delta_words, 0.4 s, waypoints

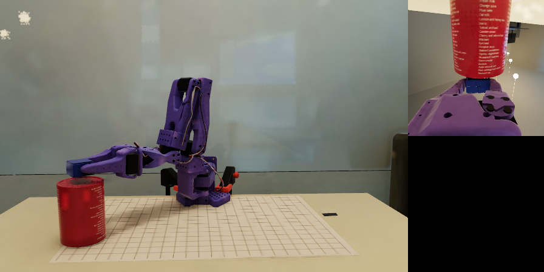R -181 106 503, -76 -2 -65, 65 0 -76, 30. Camera 216, 0 12 99, 100 1 0

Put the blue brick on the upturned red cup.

R down 14 tipaway 0 open 20
